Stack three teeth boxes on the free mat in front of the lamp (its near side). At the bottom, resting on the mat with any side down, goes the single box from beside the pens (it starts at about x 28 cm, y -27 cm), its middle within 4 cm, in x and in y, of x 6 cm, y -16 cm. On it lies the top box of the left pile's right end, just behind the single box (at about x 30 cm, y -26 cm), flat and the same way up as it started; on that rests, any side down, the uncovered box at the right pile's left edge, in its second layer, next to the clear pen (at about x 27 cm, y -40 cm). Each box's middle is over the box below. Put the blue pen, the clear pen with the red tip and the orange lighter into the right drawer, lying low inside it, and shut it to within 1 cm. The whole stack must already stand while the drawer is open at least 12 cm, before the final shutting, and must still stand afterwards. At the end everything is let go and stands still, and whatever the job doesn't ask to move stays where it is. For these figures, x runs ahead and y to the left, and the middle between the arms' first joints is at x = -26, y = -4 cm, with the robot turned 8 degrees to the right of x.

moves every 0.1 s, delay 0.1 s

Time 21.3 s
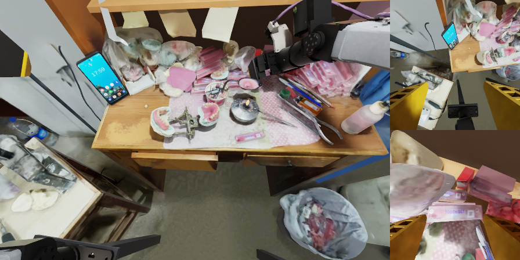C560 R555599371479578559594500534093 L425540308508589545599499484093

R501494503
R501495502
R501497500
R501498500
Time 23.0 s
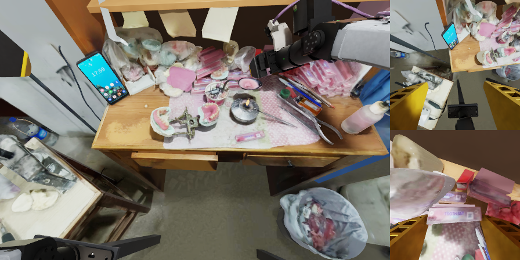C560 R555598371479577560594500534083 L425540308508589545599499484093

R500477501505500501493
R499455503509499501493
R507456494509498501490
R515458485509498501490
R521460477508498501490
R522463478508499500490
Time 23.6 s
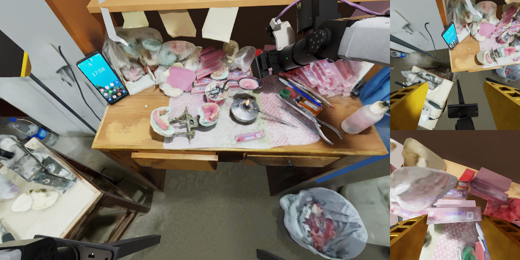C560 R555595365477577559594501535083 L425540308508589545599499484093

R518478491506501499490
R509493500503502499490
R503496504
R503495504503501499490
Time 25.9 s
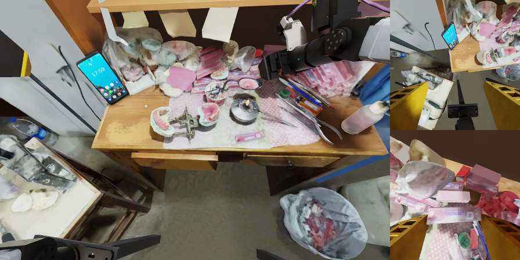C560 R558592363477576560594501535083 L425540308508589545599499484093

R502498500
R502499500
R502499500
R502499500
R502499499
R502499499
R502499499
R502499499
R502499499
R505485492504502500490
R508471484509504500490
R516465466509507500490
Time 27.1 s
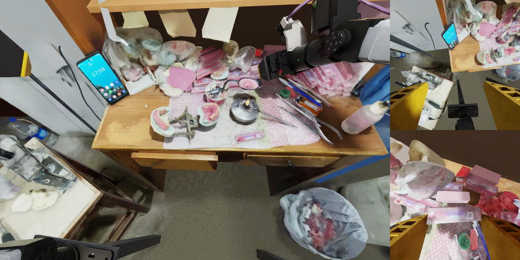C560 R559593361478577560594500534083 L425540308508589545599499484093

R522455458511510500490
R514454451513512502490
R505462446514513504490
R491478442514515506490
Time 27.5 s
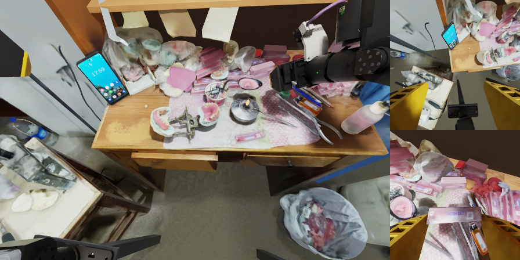C560 R564584343484572568597497526083 L425540308508589545599499484093

R480487442515516508490
R469493442515515509490
R470495442515515510490
R474496447513513509490
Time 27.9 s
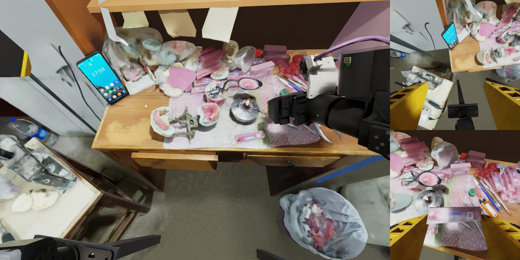C560 R554586320487565575598500517083 L425540308508589545599499484093

R476499451511511508490
R480512466504506503490
R483527476496502498490
R486522496495501497490
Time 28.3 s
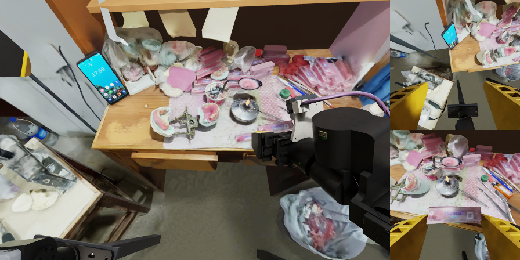C560 R545590305486562577599502516083 L425540308508589545599499484093

R485516507496500497490
R489510506496500498490
R490501504498499499490
R494498501
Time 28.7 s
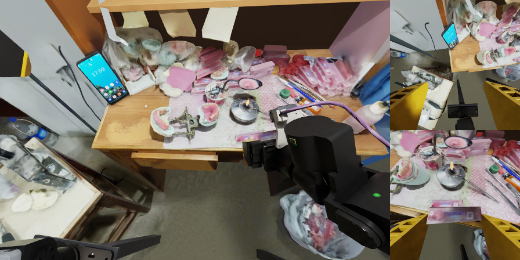C560 R542596305487567573598500518083 L425540308508589545599499484093

R496501499
R497501500
R497501500
R497501500
R497501500
R497501500
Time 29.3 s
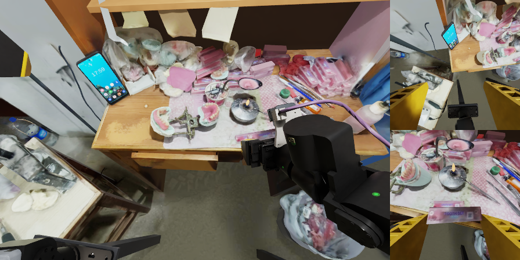C560 R541596305486567573598500518083 L425540308508589545599499484093

hold
R500502499
R502503498
R502503498
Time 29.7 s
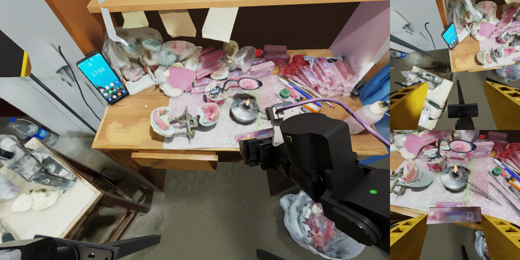C560 R540596305486567573598500519083 L425540308508589545599499484093

R502501499
hold
hold
hold
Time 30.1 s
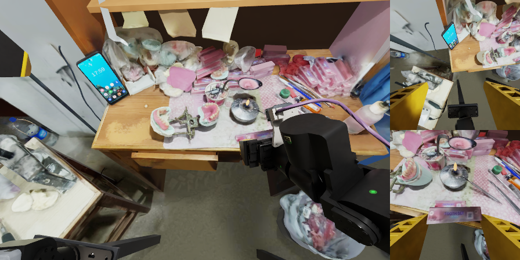C560 R540596305487568572598500519083 L425540308508589545599499484093

hold
R496504507499500499490
R491508514498500499490
R489514517496500498490
R490517516496500497490
R493517511496500498490
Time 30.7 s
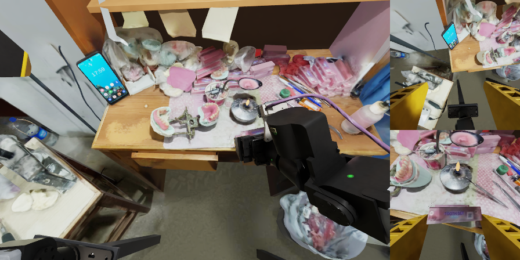C560 R537600310488571570598498519083 L425540308508589545599499484093

R495517507496500498490
R498514503497500498490
R499510501
R500505500
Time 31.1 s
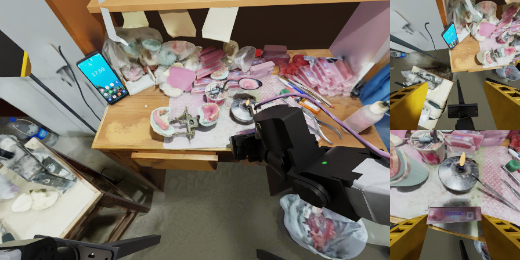C560 R536605311490574567598496519083 L425540308508589545599499484093

R500502500
R500503500
R500503499
R500503499
R500503500
R500503500
R500503500
R500503500
R500503500
R500502500
R500502499
R500502499
R500502499
R500502499
R500501499500500500514
R500500500500500500512
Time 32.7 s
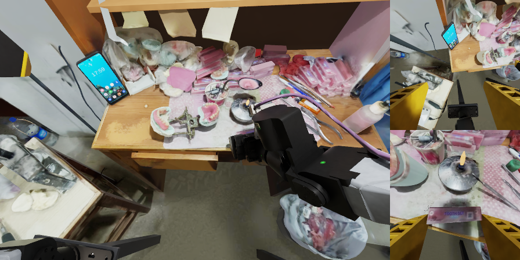C560 R536605311490574567598496518084 L425540308508589545599499484093

R500500500500500500509
R500498500
R500498500
R500498500
R501498500
R501498500
R501498500
R501498500
R501498500
R501498500
R500498500
R501498500
R501498500
R501498500
R501498500
R499485502504500503500
R498471504507500505500
R497468503507499505500
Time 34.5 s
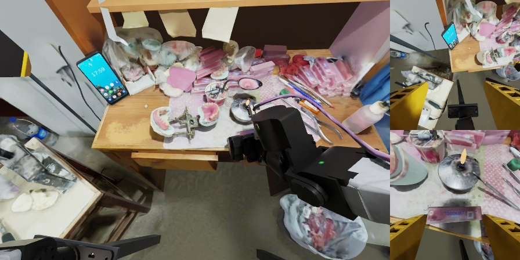C560 R536604311490573567598496519093 L425540308508589545599499484093

R498468501507498504500
R510475496501496500500
R521480492496494497500
R533477499492493495500
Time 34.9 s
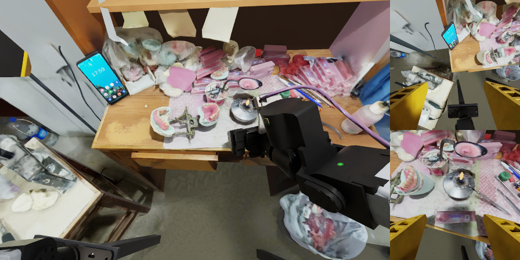C560 R537595312487569571598498520093 L425540308508589545599499484093

R542474508490493495500
R546481525488494495500
R545489535485494495500
R545496544487494497460
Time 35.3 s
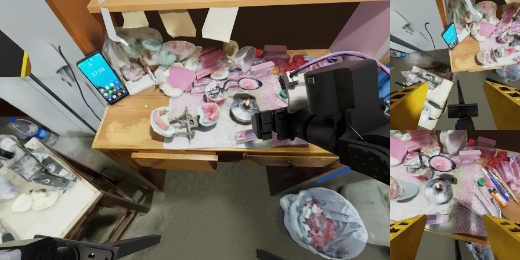C560 R554586322493573568598495517093 L425540308508589545599499484093

R545506548487495498460
R545515546489495499460
R543517548491495500472
R542521547491496501482
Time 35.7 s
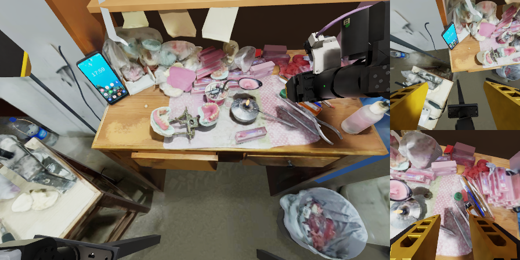C560 R571587341498578562599492513030 L425540308508589545599499484093

R543524546490497502500
R540522544491497502500
R536519541493498503500
R522517534495497503500
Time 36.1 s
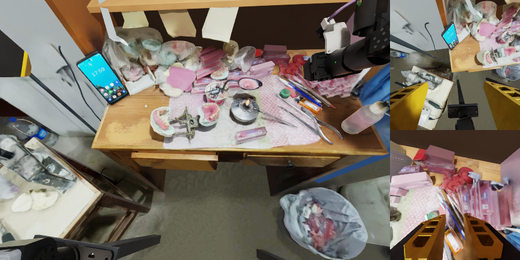C560 R587592359501581559599492510026 L425540308508589545599499484093

R511516529497496503500
R495518523498494503500
R485519520498493503500
R487516512498495503500
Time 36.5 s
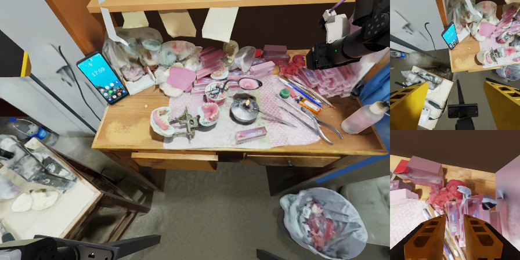C560 R591594369501580560599491510026 L425540308508589545599499484093

R492511507499497503500
R492507502499497503500
R491506502499497503500
R491506502499497503500
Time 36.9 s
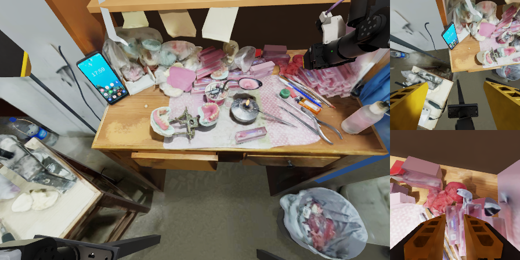C560 R591596371501580560599491510026 L425540308508589545599499484093

R492506502499497503500
R492506502499497503500
R492506502499497503500
R491506502499497503500
R492506502499497503500
R492506501499497503500
R492506501499497503500
R492505501499497503500
R492505501499497502500
R492505501499497502500
R492512507499498501475
R492519513499498500475
R491524515499498500491
R490526514
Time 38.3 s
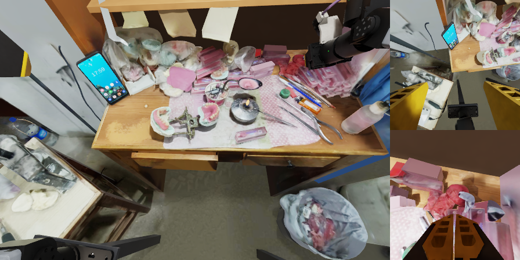C560 R589599374500580560599491511000 L425540308508589545599499484093

R493521512
R496514514
R499511511
R499512508
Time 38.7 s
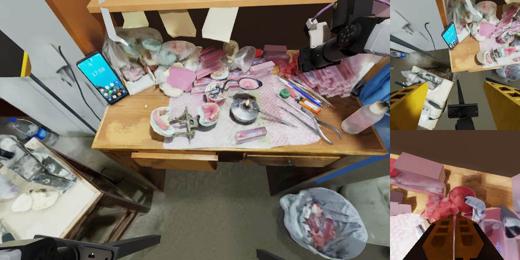C560 R588603377499580560599491512000 L425540308508589545599499484093

R501508503
R502503500
R502502499
R502503499
R502503500
R502503499
R502503499
R502503499
R502503499
R502503500
R501503500
R500503499
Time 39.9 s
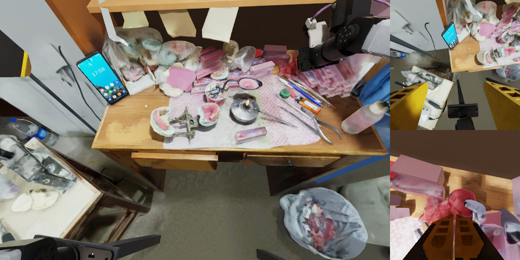C560 R588603378500580560599491512000 L425540308508589545599499484093

R500505498
R500505498
R500505498
R500518494496500500500
R500531491493500500500
R500531490493500500500
R501530490493500500500
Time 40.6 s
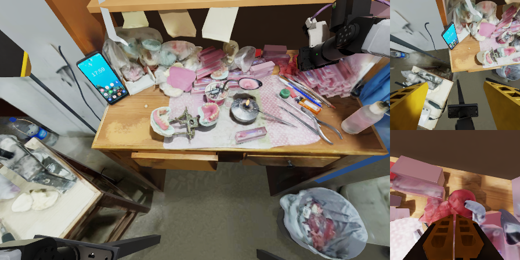C560 R588603378500580560599491512000 L425540308508589545599499484093

R501514494496500500500
R502499498500500500500
R501500498
R501500497
R501501497
R501501497
R501501497
R501501497
R501501497
R501501497
R500501497
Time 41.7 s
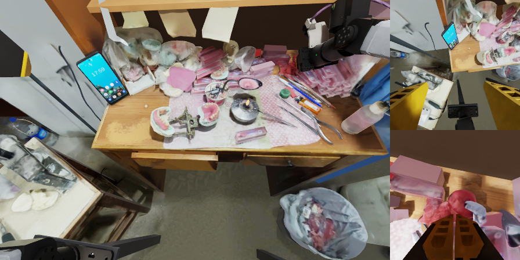C560 R588603379500579561599491512000 L425540308508589545599499484093

R499500496
R499500496
R499500496
R500500496
R500495493
R500491490500500500500
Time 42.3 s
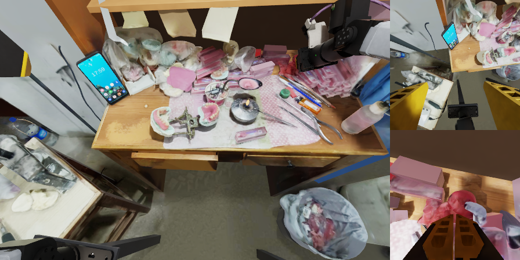C560 R588604379500579562599491512000 L425540308508589545599499484093

R499492485499500500500
R499493481497500500500
R503494481497501500500
R508495480496502500500
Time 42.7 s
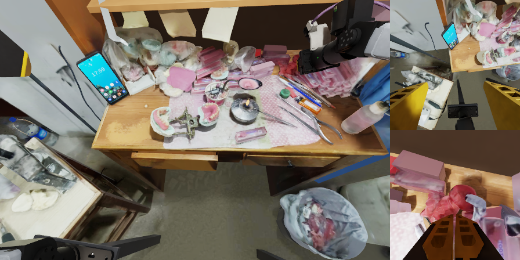C560 R587603374499580560599491512000 L425540308508589545599499484093

R506495481496501500500
R506496482496501500500
R506496486497501500500
R506496490
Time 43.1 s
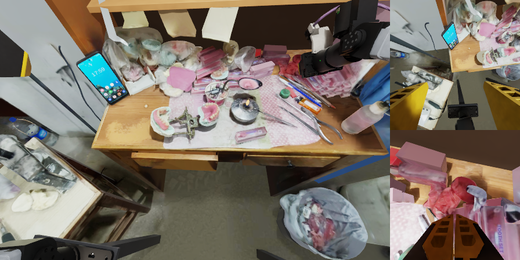C560 R587603370499581558599492512000 L425540308508589545599499484093

R506488494500501500500
R507480495501501500500
R504469488503500500500
R502459482504499501500
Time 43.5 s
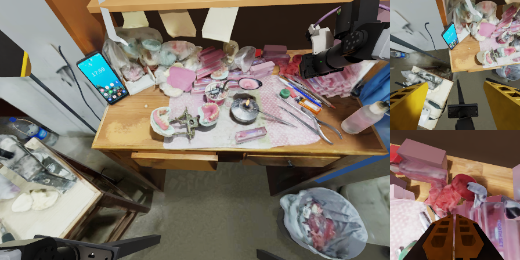C560 R587603369499582558599492512000 L425540308508589545599499484093

R503453476509493503535
R506450476514489505535
R513463471513489506522
R518473472511492506500
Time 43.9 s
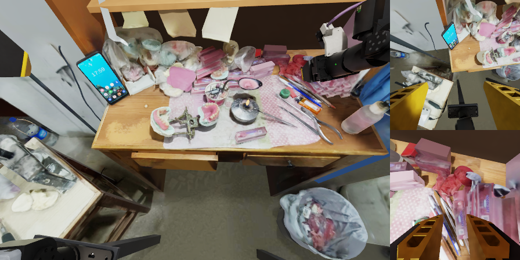C560 R589596356494580559598495517035 L425540308508589545599499484093

R511485480506495504500
R504492487503497502500
R496498499501498501500
R495502504499499501500
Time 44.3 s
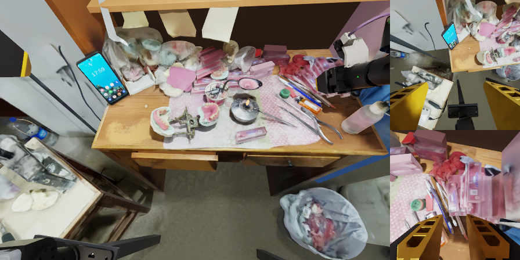C560 R594598348491581557598498517035 L425540308508589545599499484093

R495497507
R497497507
R497497507
R497497507
R497497507
R497497507
R497498506
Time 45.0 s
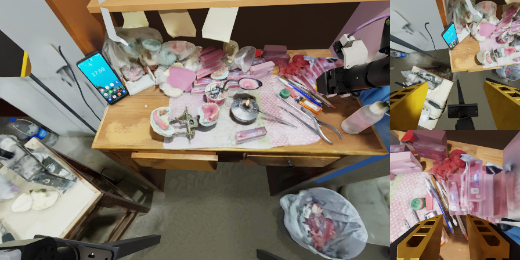C560 R594597350492581558598498517035 L425540308508589545599499484093

R497501502
R497504499
R497504499
R498503499
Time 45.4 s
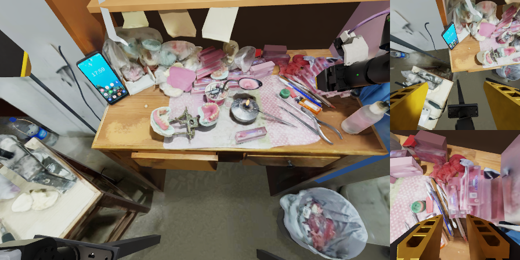C560 R594596350492581559598498517035 L425540308508589545599499484093

R498503499
R498503499
R498503499
R498503499
R498503499
R498503499
R497511500498497499500
R496518500497495497500
R496522500496494497500
R497520500496495497500
R499515501498496498500
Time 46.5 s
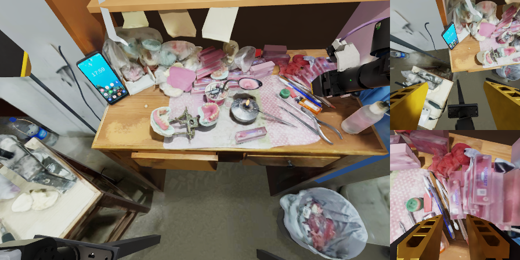C560 R592603350490584554598498521035 L425540308508589545599499484093

R500512502498498499500
R500508502
R500506503
R501501501
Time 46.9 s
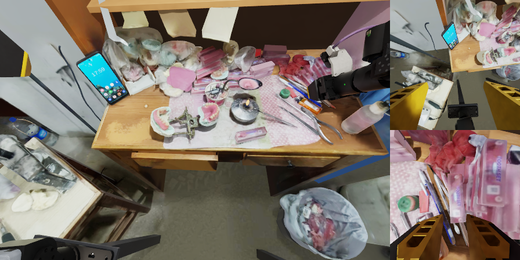C560 R592606350490585552598498521035 L425540308508589545599499484093

R503498501501501500500
R503498501
R503498501
R503498501
R503498501
R503498501
R502498501
R501498501
R501498501
R501498501
R501498501
R501498501
R501498501
R501498501
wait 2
R504496503
R508494504502502500500
R508493505
R508493505
R505495503
R501498501501500500500
hold
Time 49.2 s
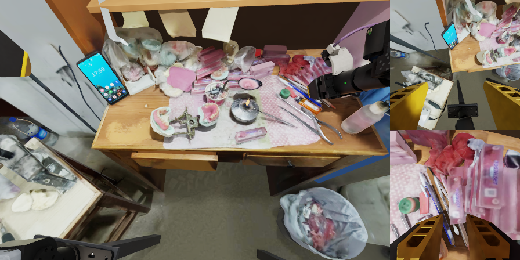C560 R592606350490584553598498521035 L425540308508589545599499484093

hold
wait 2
R501500500500500500479
R501500499500500500479
R501500499500500500489
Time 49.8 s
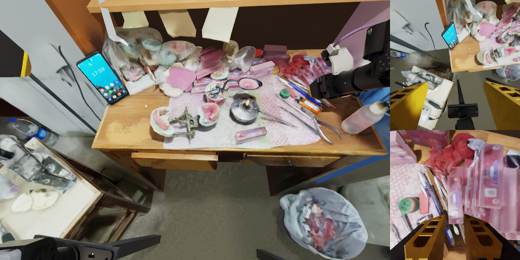C560 R592606350490584553598498521023 L425540308508589545599499484093

R501500499500500500493
R500484502504500499493
R499468504507500499493
R499466503507500499490
R498465502507500499490
R497465496505499499504
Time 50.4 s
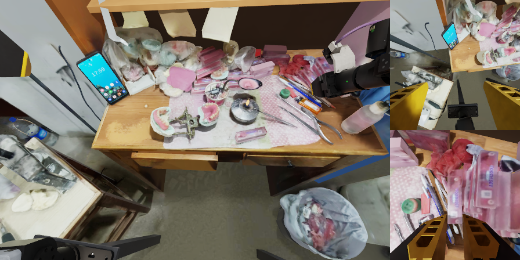C560 R593602351491583556598497521021 L425540308508589545599499484093

R495468490502499500500
R494466490502500500500
R493464490502500501490
R494486490498500501490
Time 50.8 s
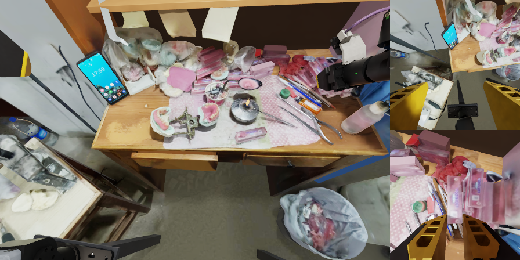C560 R592594351491580559598496521021 L425540308508589545599499484093

R495507491494499501504
R496512492494499501500
R496510493495499501500
R497509494495499501490
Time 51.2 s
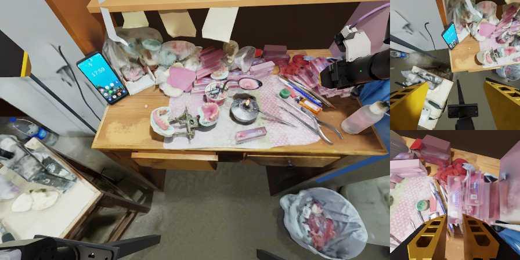C560 R592593350491580559598496521021 L425540308508589545599499484093

R496510494495499501490
R496510494495499501504
R496509494496499501500
R496509494496499501500
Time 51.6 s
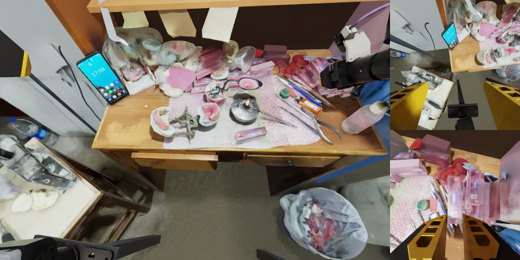C560 R592593350491581558598496521021 L425540308508589545599499484093

R496509494496499501490
R496509494496499501490
R496509494496499501504
R497509494496499501500
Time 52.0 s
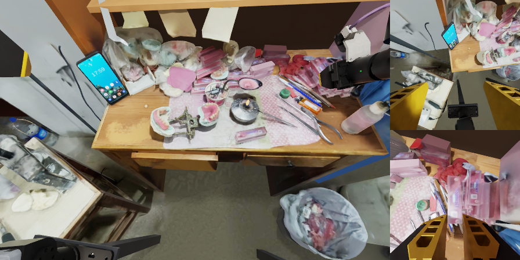C560 R592593350491581558598496521021 L425540308508589545599499484093

R497509495496499501500
R497508496497499501490
R497507497
R497506497498500500504
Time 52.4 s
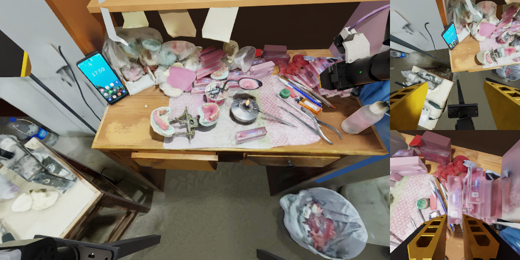C560 R592594349491582557598497521021 L425540308508589545599499484093

R497506497
R497506497
R497506497498499500490
R497506497
